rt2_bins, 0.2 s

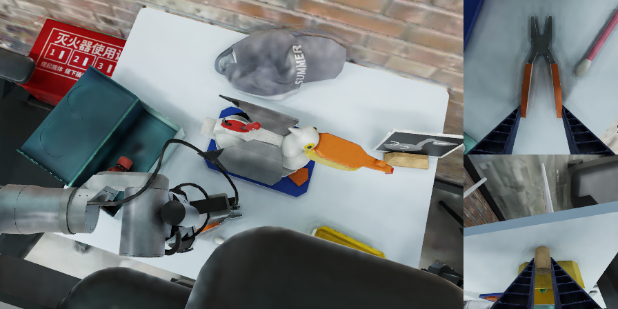R 178 -304 21, 7 37 -93, -99 17 0, 22. L 173 147 15, 10 -15 -98, -86 -51 -1, 59. Camera 128 35 872, 25 8 -97, 29 -96 0

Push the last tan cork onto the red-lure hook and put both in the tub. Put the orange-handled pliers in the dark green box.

0 130 129 143 128 129 128 255 127 130 137 128 131 128 118
